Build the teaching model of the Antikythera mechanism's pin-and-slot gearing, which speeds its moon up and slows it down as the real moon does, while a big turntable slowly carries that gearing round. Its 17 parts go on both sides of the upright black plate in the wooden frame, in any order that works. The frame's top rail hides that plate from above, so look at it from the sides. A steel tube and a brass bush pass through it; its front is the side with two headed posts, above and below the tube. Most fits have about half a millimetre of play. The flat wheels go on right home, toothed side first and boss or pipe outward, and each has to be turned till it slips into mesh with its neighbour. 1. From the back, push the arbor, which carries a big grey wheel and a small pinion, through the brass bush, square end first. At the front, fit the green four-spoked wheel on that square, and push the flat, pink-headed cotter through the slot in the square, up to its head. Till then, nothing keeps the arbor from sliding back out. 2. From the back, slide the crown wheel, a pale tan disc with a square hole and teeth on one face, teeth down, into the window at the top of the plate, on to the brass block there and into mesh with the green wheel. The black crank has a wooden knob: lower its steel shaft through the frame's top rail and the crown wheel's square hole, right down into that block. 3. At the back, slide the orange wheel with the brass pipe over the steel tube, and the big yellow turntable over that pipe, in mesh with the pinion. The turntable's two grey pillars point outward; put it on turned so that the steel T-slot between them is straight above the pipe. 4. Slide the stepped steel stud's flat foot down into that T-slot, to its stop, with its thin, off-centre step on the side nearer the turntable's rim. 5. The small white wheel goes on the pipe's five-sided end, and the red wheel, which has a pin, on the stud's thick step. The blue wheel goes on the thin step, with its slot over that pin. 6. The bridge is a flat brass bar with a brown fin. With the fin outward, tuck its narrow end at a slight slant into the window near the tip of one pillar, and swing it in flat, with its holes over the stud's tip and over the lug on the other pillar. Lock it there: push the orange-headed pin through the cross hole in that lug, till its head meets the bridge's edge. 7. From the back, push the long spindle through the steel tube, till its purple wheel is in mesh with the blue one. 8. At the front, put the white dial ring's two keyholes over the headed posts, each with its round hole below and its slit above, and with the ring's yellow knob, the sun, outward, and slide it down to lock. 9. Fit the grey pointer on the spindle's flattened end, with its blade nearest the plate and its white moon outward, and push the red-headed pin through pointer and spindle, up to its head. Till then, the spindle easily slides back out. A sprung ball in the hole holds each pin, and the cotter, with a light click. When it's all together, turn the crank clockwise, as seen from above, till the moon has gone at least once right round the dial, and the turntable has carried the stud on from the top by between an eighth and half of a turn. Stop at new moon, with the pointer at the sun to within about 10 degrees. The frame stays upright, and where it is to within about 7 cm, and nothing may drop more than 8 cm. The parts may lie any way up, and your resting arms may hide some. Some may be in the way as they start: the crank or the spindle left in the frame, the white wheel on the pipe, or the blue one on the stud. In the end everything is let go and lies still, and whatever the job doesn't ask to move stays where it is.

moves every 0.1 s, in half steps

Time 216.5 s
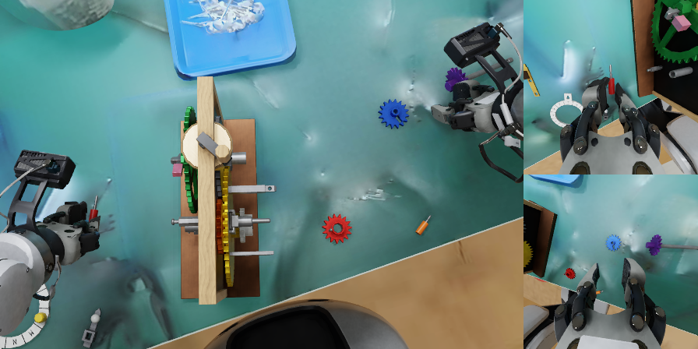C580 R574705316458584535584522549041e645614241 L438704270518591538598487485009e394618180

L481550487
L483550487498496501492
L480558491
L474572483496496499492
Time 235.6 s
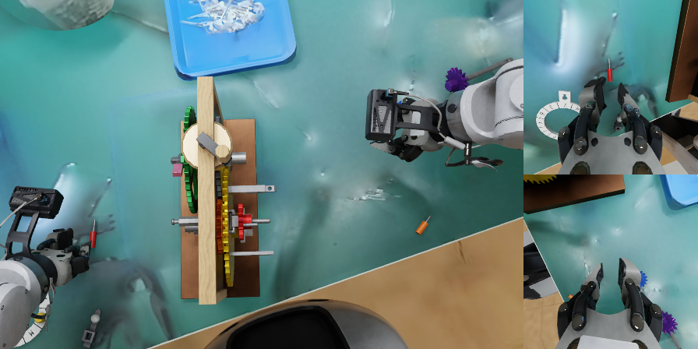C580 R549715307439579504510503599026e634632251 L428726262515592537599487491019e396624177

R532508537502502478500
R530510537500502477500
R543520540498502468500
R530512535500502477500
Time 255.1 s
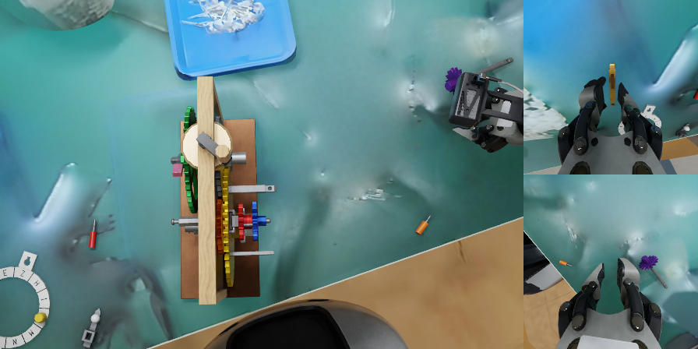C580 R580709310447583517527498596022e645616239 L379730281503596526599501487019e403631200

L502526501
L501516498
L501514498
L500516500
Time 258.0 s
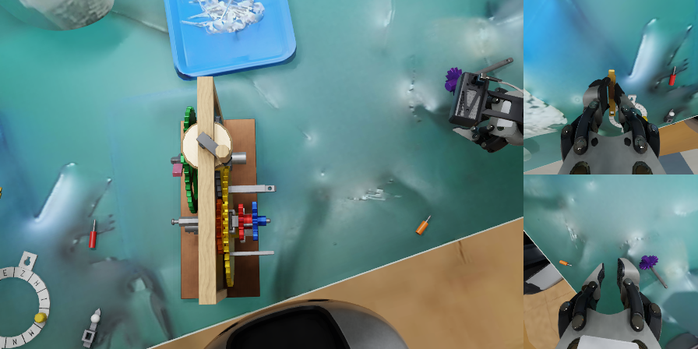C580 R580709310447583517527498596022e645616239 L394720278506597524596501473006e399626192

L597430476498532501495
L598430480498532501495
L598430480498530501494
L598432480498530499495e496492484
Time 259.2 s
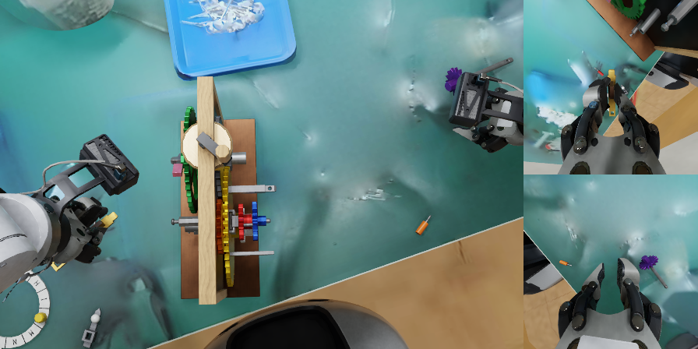C580 R580709310447583517527498596022e645616239 L448685266515598513567499426006e396619192

L548470498502512499494e500482525
L557466496502514499495e502476532
L568462493502520501494
L547474496502514501495
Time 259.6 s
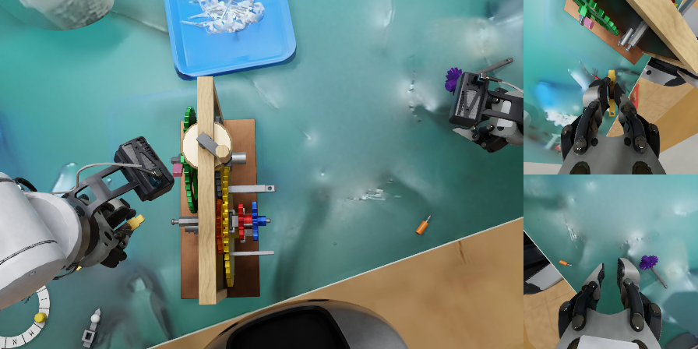C580 R580709310447583517527498596022e645616239 L458679265517598512560500420006e397617198

L549476496502514499494
L557472494500516500494e508476541
L572464494502520499495e511470553
L546474498502514501494
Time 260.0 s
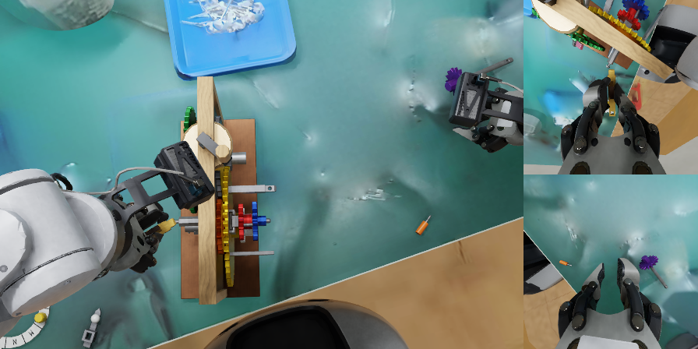C580 R580709310447583517527498596022e645616239 L469674264519598511552500414006e399614205

L548476498502512501494
L559474497502514499494
L572468494503518497494e521466553
L548476498502512499495e513456538
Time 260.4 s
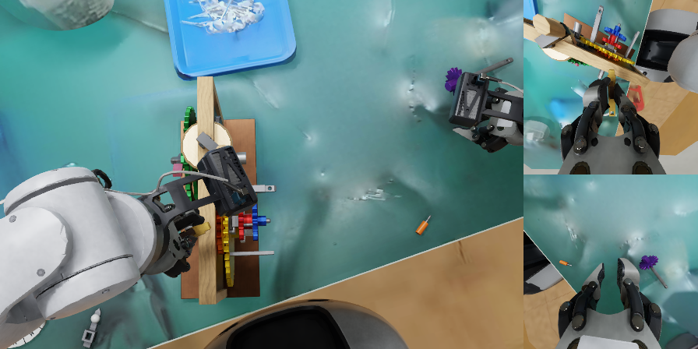C580 R580709310447583517527498596022e645616239 L480669263522597510544499410006e402611213

L545478501504514501495
L558476499504514499494
L571472498504516499494
L549480501502512499495e525460540
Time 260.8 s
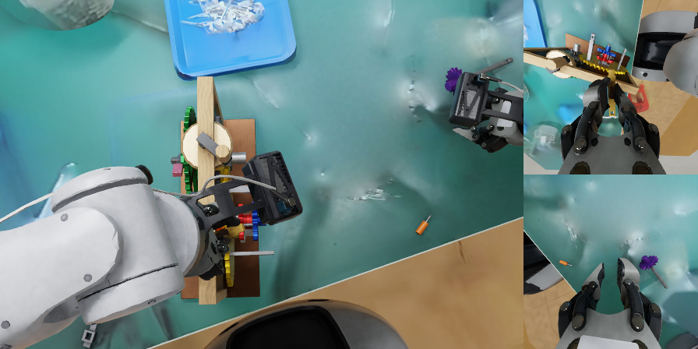C580 R580709310447583517527498596022e645616239 L492664262524597510535501406006e407607221

L553486504502512499494e527454540
L559490505504514501495
L574490501504518499494
L551494501502512499494
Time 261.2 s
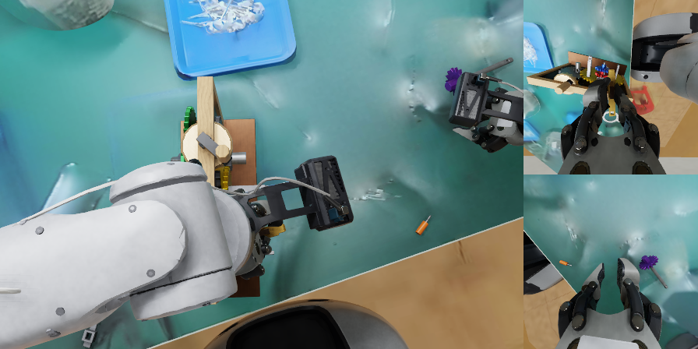C580 R580709310447583517527498596022e645616239 L503662263526596510527502404006e414602230

L550508505502510499494e536474534
L560518507502512499494e546474539
L566524507502516501494
L546516506502510501494
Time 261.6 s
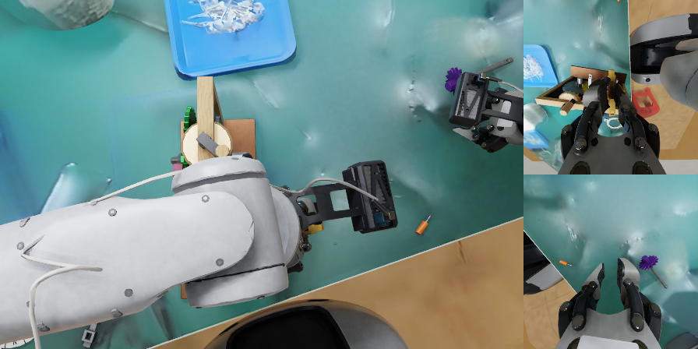C580 R580709310447583517527498596022e645616239 L515665264528596509519504402006e422600236

L542530507500508500494
L545546510500508500494
L552556507500510500494e552514530
L536538503499508502494e538504520
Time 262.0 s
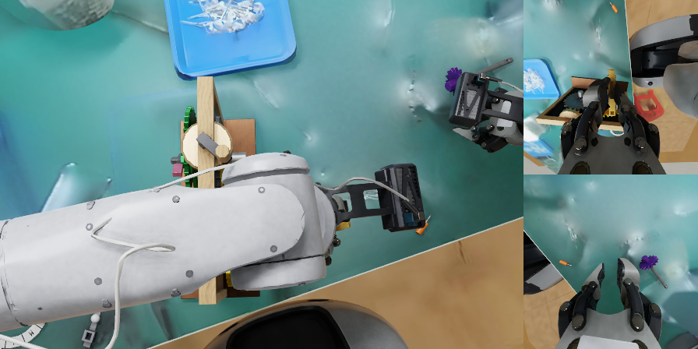C580 R580709310447583517527498596022e645616239 L524673266529595508514504401006e430603241

L528542505499506502494
L530554512499506502494
L535568509498506501494
L525548507
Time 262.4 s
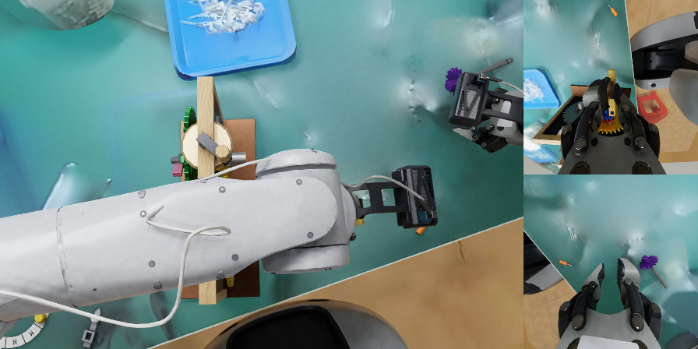C580 R580709310447583517527498596022e645616239 L530683268529596506510503401006e437607244

L519550505498504501494
L522560510
L525572509e536550503
L517550505498502501494e527540501
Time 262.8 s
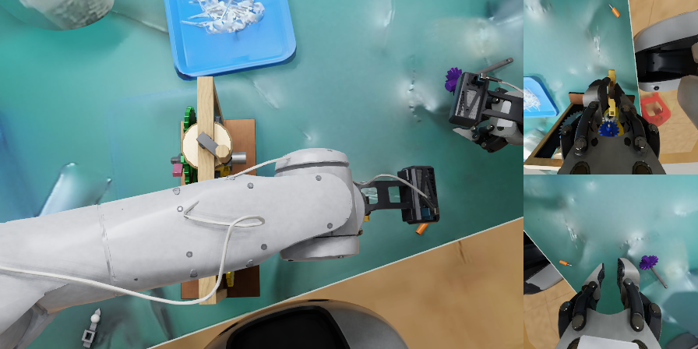C580 R580709310447583517527498596022e645616239 L534694270528596505508503400006e443614245

L518552503498504501494
L520560509
L523574508498504501494
L517552505
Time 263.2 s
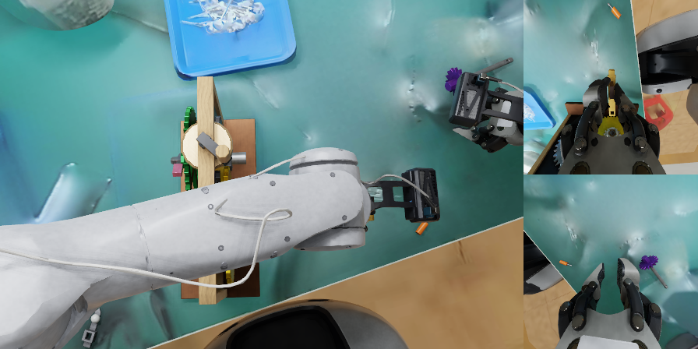C580 R580709310447583517527498596022e645616239 L538705272528596503506502400006e450620245

L515550506
L520560509499502502494
L523572508497504503494
L517550505e534538488
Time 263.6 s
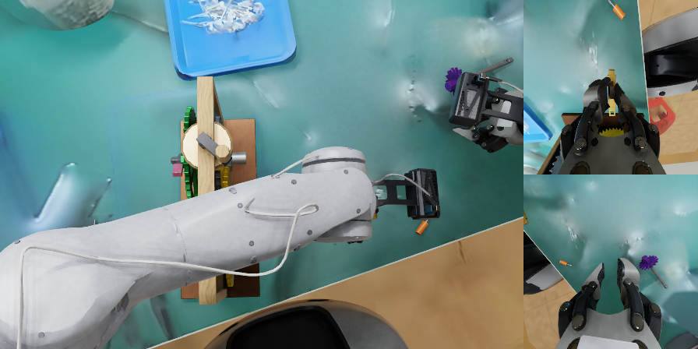C580 R580709310447583517527498596022e645616239 L541717274527596502505501400006e457626244

L515550506e533540484
L517556507
L517556505498502501494
L510542503
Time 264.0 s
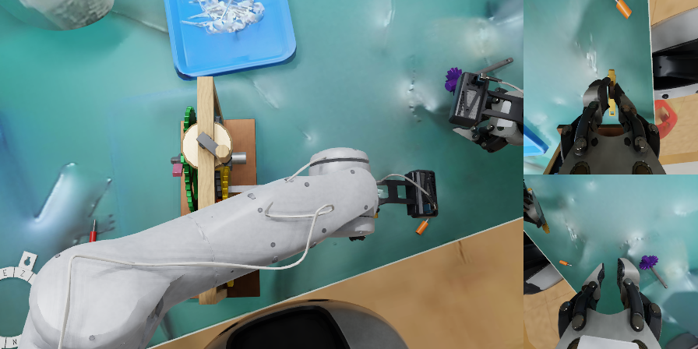C580 R580709310447583517527498596022e645616239 L544727275527596501504500400006e464632241

L508532502
L502530499
L501526498e510524486
L501522498e508524486
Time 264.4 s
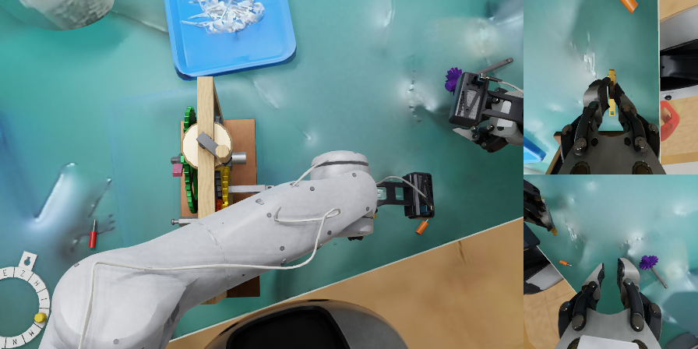C580 R580709310447583517527498596022e645616239 L544733275526596501503500400006e467636239

L504516499
L504508499
L504508499
L502512499
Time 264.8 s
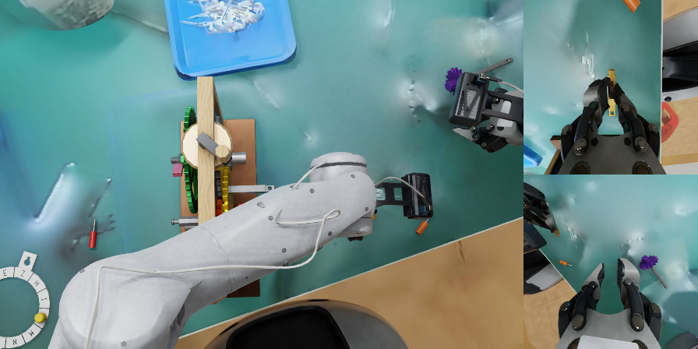C580 R580709310447583517527498596022e645616239 L544735275527596501504500400006e468638238

L502510499
L502508501
L502508501
L500506500e502512492
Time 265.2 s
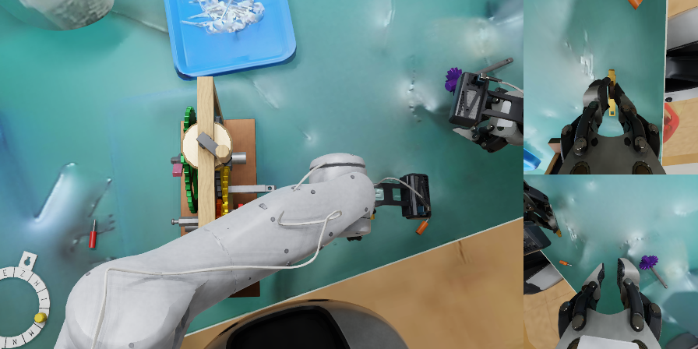C580 R580709310447583517527498596022e645616239 L544737275527596501504500400006e469638237

Le500510494
hold
hold
hold
L498500499500500500514
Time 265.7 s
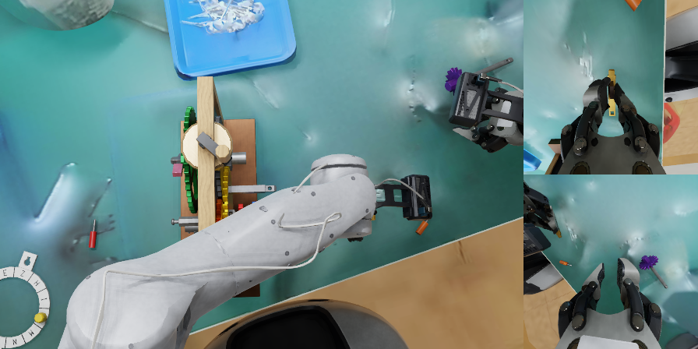C580 R580709310447583517527498596022e645616239 L545737275527596501504500400007e469640237

L500500500500500500510
L500500500500500500507
hold
L498472499
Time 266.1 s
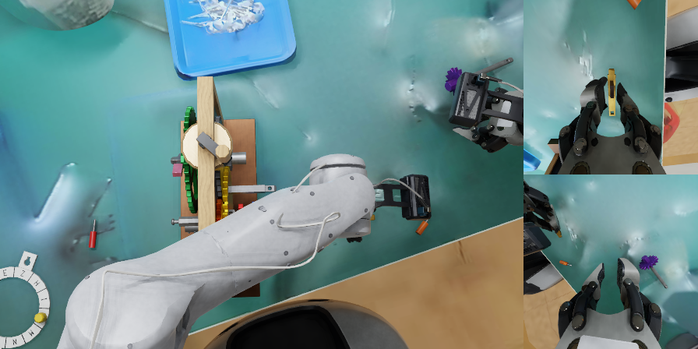C580 R580709310447583517527498596022e645616239 L544736275527596500504499400016e468639237

L494446498
L490430499503496497500
L483428495505492495500
L478426490503492495500e431496496
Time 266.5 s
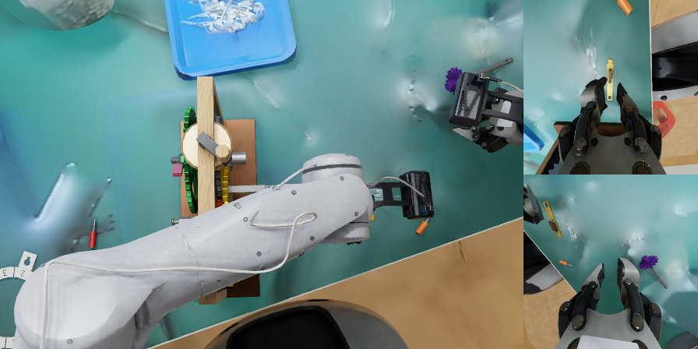C580 R580709310447583517527498596022e645616239 L541723274528596503508501400016e458636239

L487450495503496497500e458502493
L489452493503492495500
L481442487503488495500
L477430486504488493500
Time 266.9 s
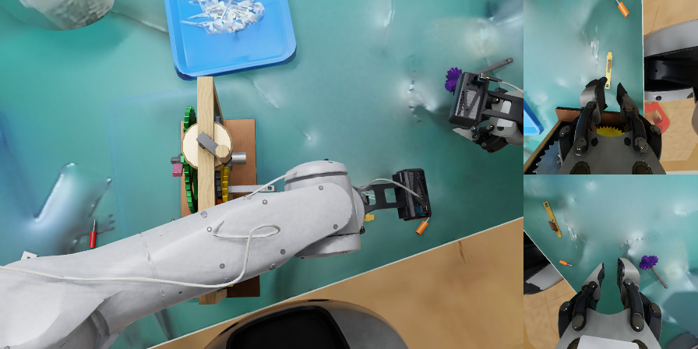C580 R580709310447583517527498596022e645616239 L538713272531595507515503401016e448635238

L486450490503492495500
L484452490503492495500
L478440488506488493500
L474430487506486493500
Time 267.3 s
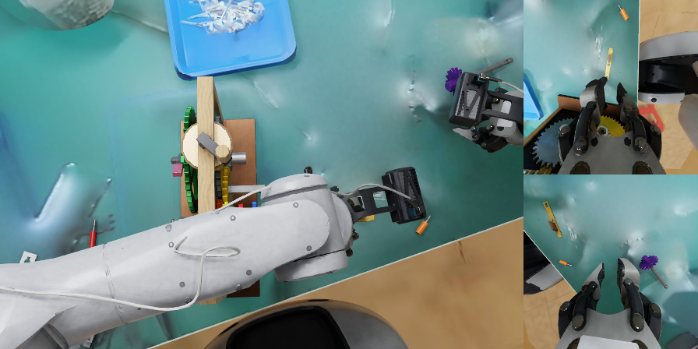C580 R580709310447583517527498596022e645616239 L534702270534593513524505403016e439633236

L482450489503492495500e468498487
L480452491503492495500e467498485
L472444489503486495500
L469434486504484493500
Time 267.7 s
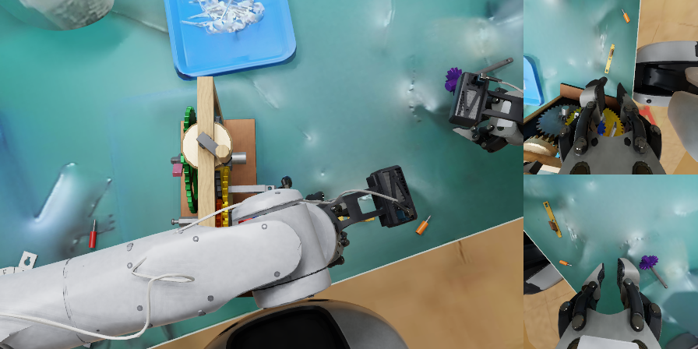C580 R580709310447583517527498596022e645617239 L528691267536592518533506406016e431632233

L479454492503490495500
R487508488499496496500 L470458494503486495500
R475514477498494491500 L458452493502480494500
R463516469498492491500 L450444493502478494500e447466480
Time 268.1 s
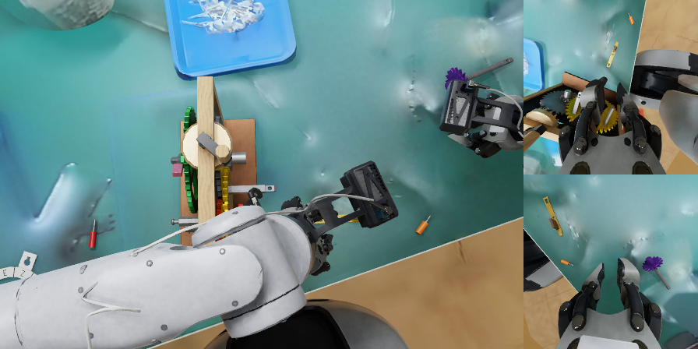C580 R578711307451586515524497597022e645618240 L521682266537590524544505411016e423630229

R473510478499494496500 L468460498501486496500e463466490
R464514470498494493500 L460468502501486496500
R456522462497492487500 L446468500499480496500
R439524449495488486500 L437462502499474496500
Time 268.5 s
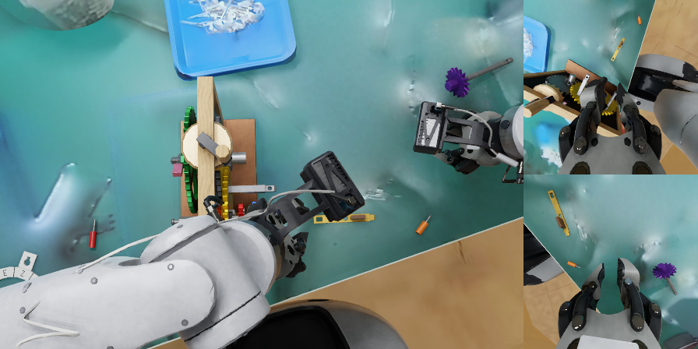C580 R571715300458590511519497598022e643622240 L512674266536589528556503417016e415625224

R459512468498492493500 L463476501499484498500
R457510468498492493500 L460484504499486498500
R456518462498490485500 L445486504495480497500e462474465
R435520448495486486500 L434484507495474495500e455470457
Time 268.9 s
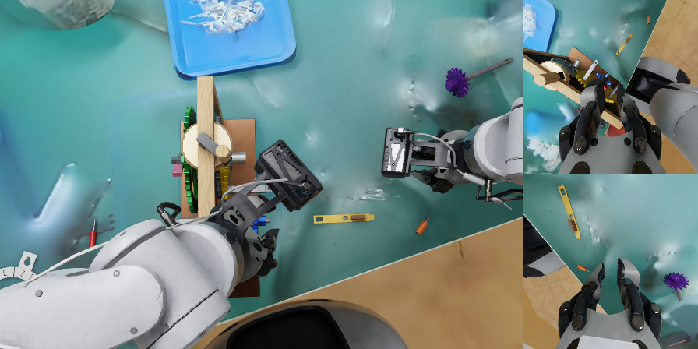C580 R564718293466594506513498599022e640629242 L502671266534589530567499426016e408622218

R454510469498492493500 L459488508499486498500
R454506469500492494500 L457494507496486499500
R454510461500488485500 L444494510495480497500
R436512444498484485500 L430496515495474497500
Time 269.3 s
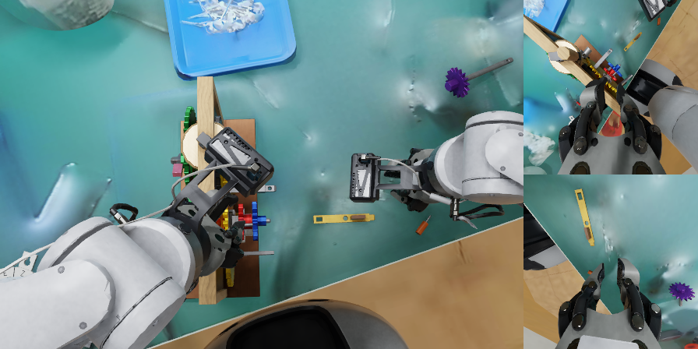C580 R556721285475597503506498600022e635637243 L491670268532589532576496435016e403619210

R453506467500490494500 L459498508497484497500
R455506467500492494500 L457500507497484497500
R458512464499490487500 L440502509495478497500
R440514451497486487500 L424504513493474496500
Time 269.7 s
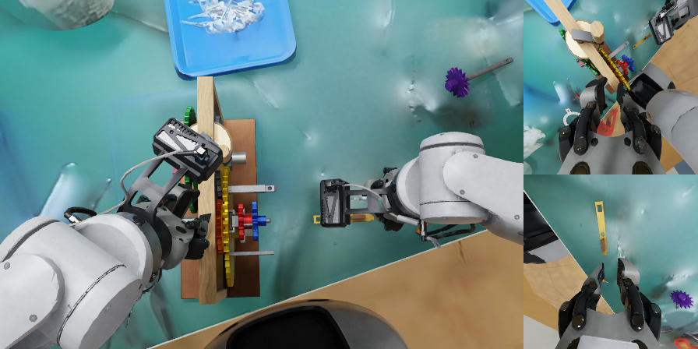C580 R548723278483599501499499600022e629645245 L481670269529590533584492447016e399617202

R456520470500492494500 L424506513495474495500
R473528487 L425508511499474496500
R491534494501498498500 L424510507499474496500
R496524493 L451508504499482496500
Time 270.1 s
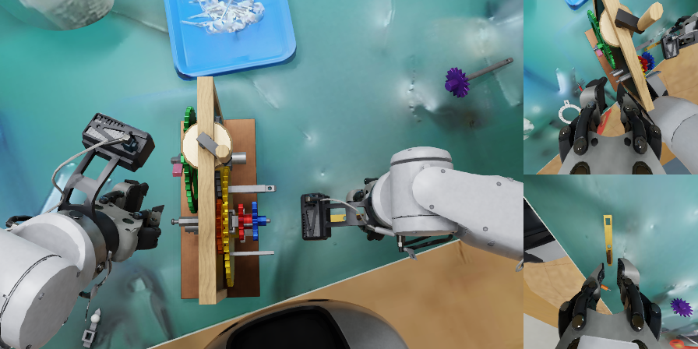C580 R544728276485599501496498600022e624650246 L466671271527589536592488462016e395614191

R496510493 L452510502501484496500
Re501490513 L442512499502480494500
Re502486515 L424516499502474494500
L449510499501484496500
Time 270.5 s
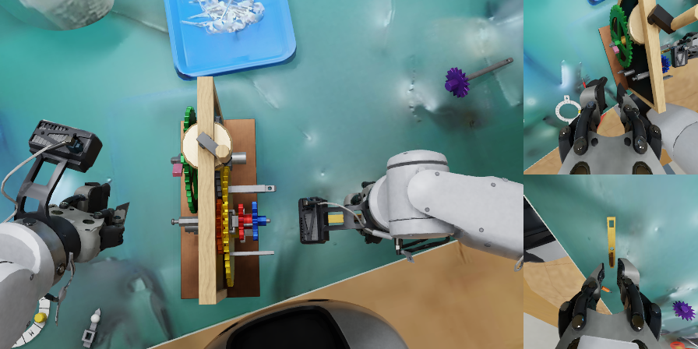C580 R543729275485599500495499600022e623649247 L455673272525588541596485475016e393611182

L449512497503484495500
L441516497508480494500
L423522492508476494500
L453516492503486495500
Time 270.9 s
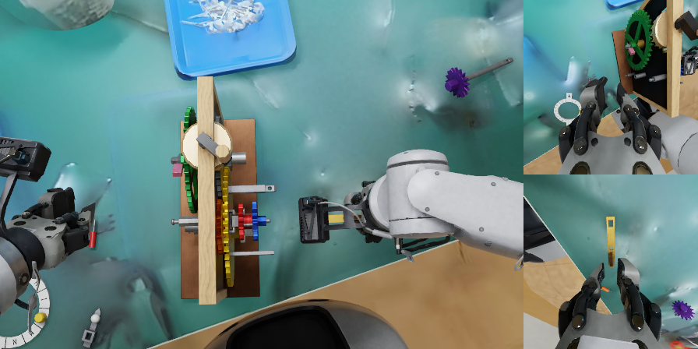C580 R543729275485599501495499600022e623649248 L445676271523584548597482485016e392608173

Re501490511 L451518491505484495500
Re503488513 L451518491510482494500
L444524485507482496500
L456520486505488495500
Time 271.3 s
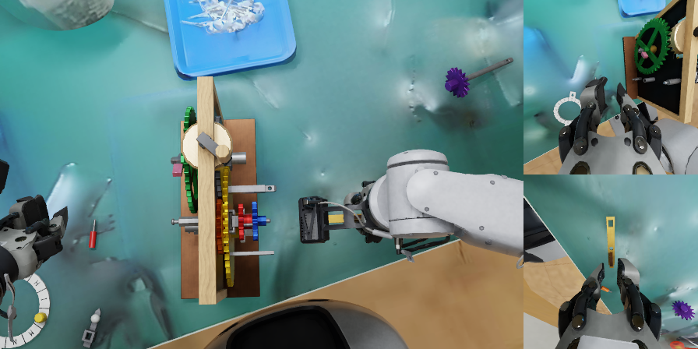C580 R543729275485599501495499600022e623647249 L434679270520580556598478495016e393603165

L475514491502492499500
L479512492502492499500
L483510493505494497500
L477512492505494497500
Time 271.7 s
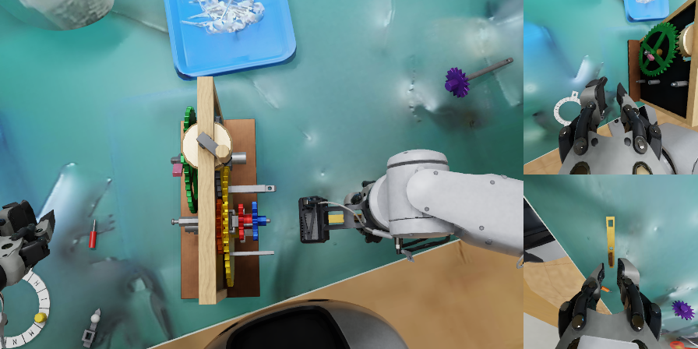C580 R543729275486599501495499600022e624647250 L430681269519578560597477499016e393601162

Re501490511 L481510493502494499500
Re501488513 L485510494
L489508495502496499500
L489508495
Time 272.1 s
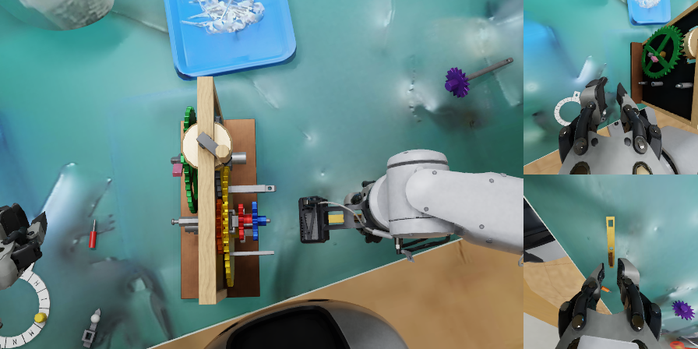C580 R543729275486599501495499600022e624646251 L427682268517576562597476502016e394599161

L487508493502496499500
L488506497
L493506496
L499504498
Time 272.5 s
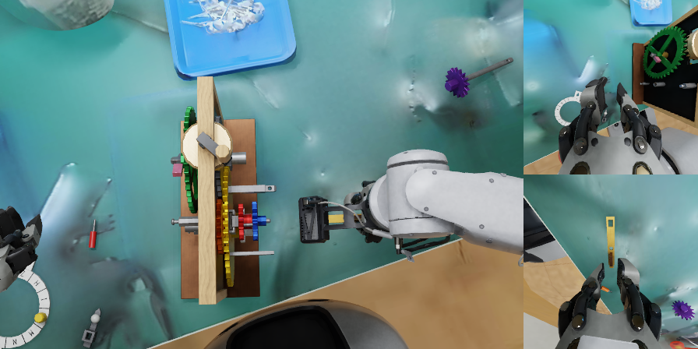C580 R543729275486599501495499600022e624646251 L425682268517576563597476503016e394599160

hold
hold
R500512500500500500495
R500522500500500500495
R499526498
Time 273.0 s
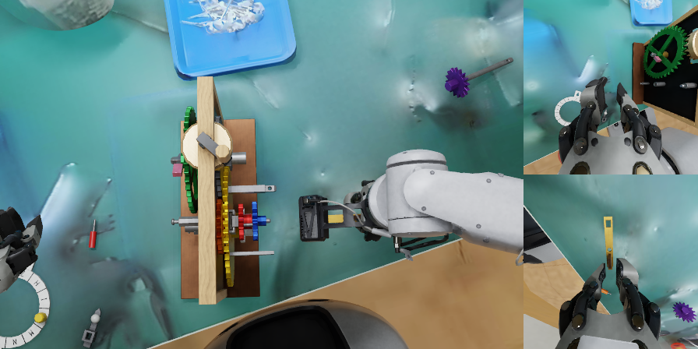C580 R543731276485599501496498600018e623646251 L425683268517576563597476503016e394599160

R497518495
R499514496
R499514498
R499516496
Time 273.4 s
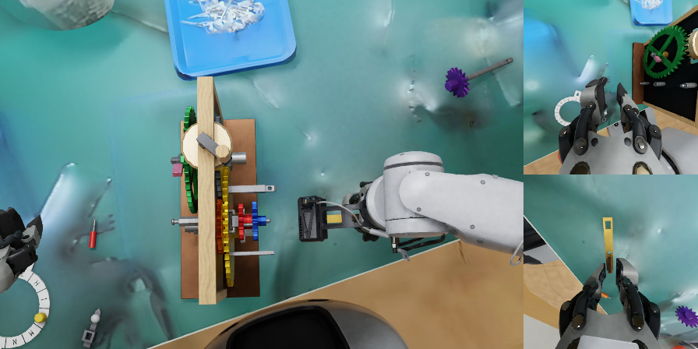C580 R543734276485599501496498600017e622647251 L425683268517576563597476503016e394599160

R497516495
R499516496
R499512496
R499510496
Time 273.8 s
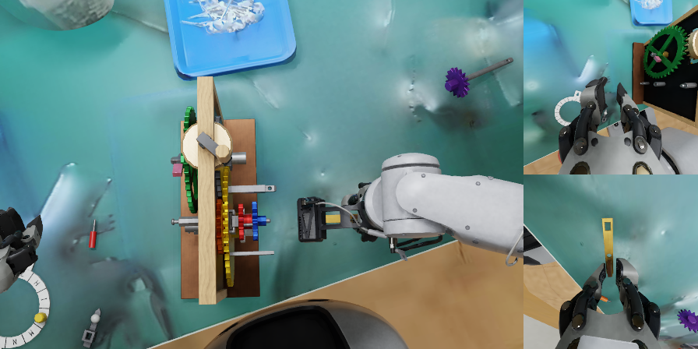C580 R543736276486599501496498600017e622648251 L425683268517576563597476503016e394599160

R497506495498498499482
R499504496498498499482
R499500496500500500492
R499500498500500500494
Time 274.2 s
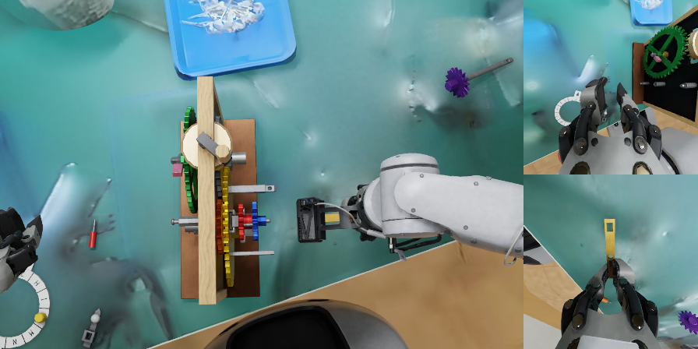C580 R543737275486599501496499600006e621649251 L425683268517576563597476503016e394599160

R499500498500500500494
R501502498500498500494
hold
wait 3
R501474498498500501494
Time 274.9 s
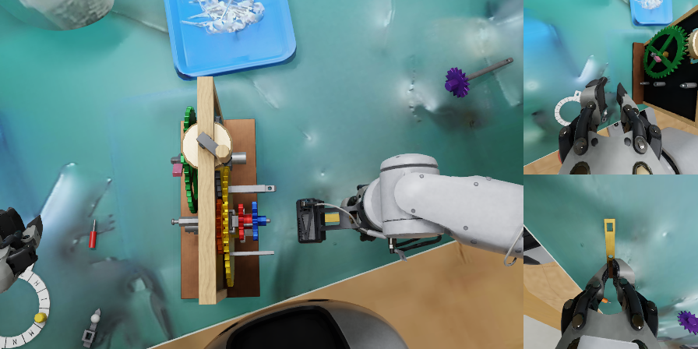C580 R543736275486599500495499600006e622648251 L425683268517576563597476503016e394599160

R499446498
R489436503493512513494
R481440503486522521494
R484456504482526522494
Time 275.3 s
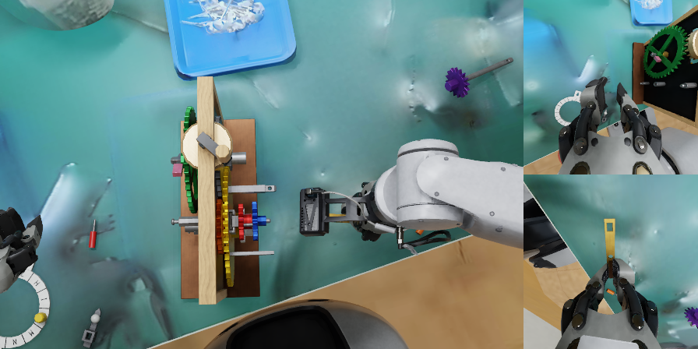C580 R541726274476597493504508600006e626644250 L425683268517576563597476503016e394599160

R483468502481526524494
R485476500479526524494
R488478499480526522494
R485480500480526522494
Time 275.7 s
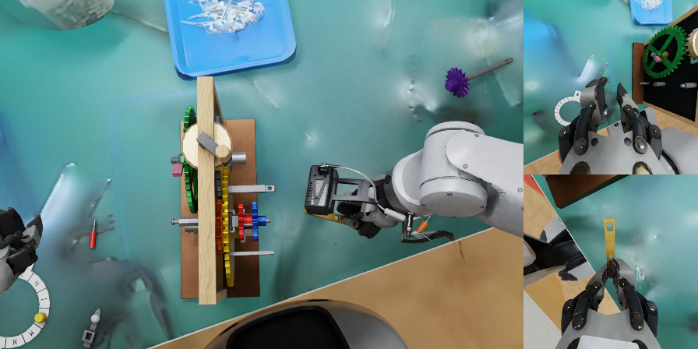C580 R537720273457589485519525595006e630641248 L425683268517576563597476503016e394599160

R485480500479526524494
R487480501479526524494
R488480499480526522494
R486480498480526522494
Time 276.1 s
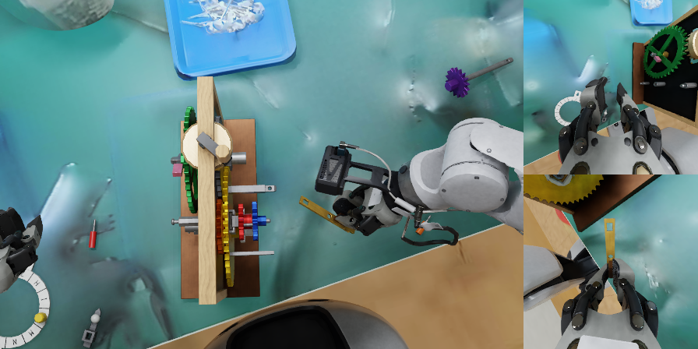C580 R533716272440578482530543585006e633640245 L425683268517576563597476503016e394599160

R486480498479526524494
R486482496479526524494
R486482496478524521494
R486480496477524523494
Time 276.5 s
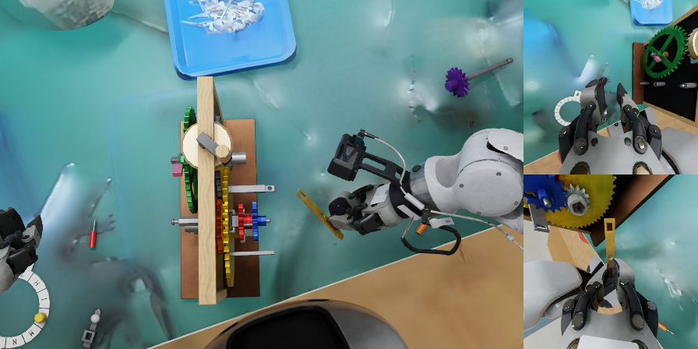C580 R529712271424563483535561571006e635639242 L425683268517576563597476503016e394599160

R484480498479526524494
R486482496480526522494e509506473
R485482494479524524494e507510473
R483480495477526525494
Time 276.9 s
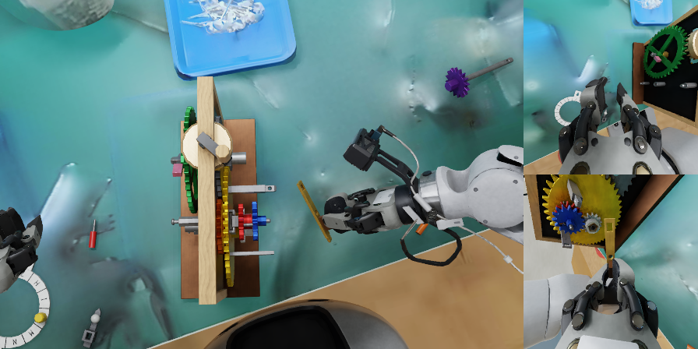C580 R526708271412547490535576554006e637639238 L425683268517576563597476503016e394599160

R483482493477524523494
R483480495479524524494
R483478495479526524494
R483480493477526523494
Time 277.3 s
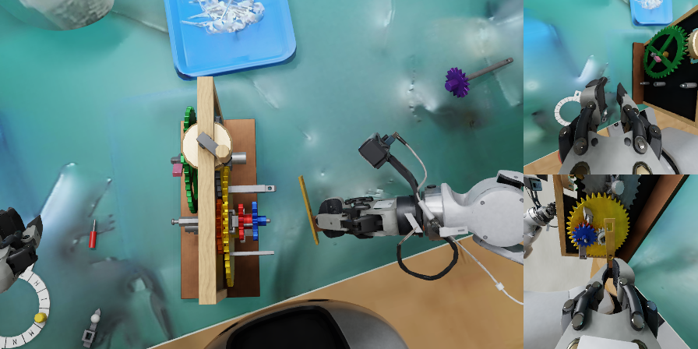C580 R523704270405531501529589536006e637641234 L425683268517576563597476503016e394599160

R481478493477524525494
R481478493479524525494
R481478495479524524494
R481478495477524525494
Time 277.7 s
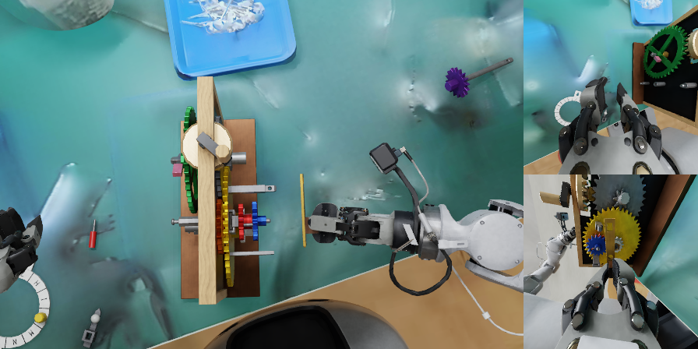C580 R519700269402516514518597518006e637644229 L425683268517576563597476503016e394599160

R479476494479524525494
R473478493479526525494
R467478491477526525494
R467484491485514517494
